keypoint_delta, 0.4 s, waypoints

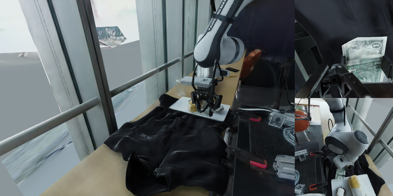R 240 365 577, -2 99 -16, -60 12 79, 60. Camera 404, -3 42 91, 100 8 0

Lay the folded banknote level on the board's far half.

R418457642524501544533499482
